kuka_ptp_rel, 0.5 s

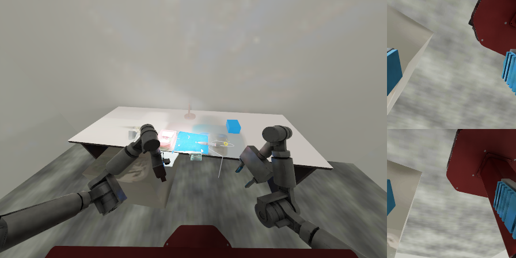R joints 146 -108 89 82 12 -138 -81, 344 -241 145, -8 28 -96, -96 -26 0, 74. L joints -130 -96 140 -94 -31 123 4, 374 189 146, 0 1 -100, -92 -40 0, 74. Torso joints 194. Base. Camera 56 1 701, 78 2 -62, 1 -100 -2

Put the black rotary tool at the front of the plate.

SET_base({forward 25.4, left 1.0, turn_left 0.37})
